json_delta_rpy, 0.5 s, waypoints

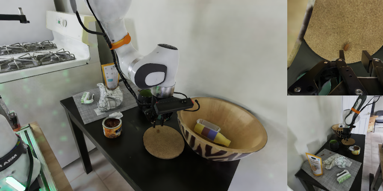R 501 -154 56, 1 1 -100, -90 43 0, 35. Camera 108 -441 503, 61 60 -53, 72 -69 4

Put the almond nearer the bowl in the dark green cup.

{"arm": {"position": {"x": 5.1, "y": -4.1, "z": -2.9}, "rotation": {"roll": -0.2, "pitch": 0.4, "yaw": 0.6}}}
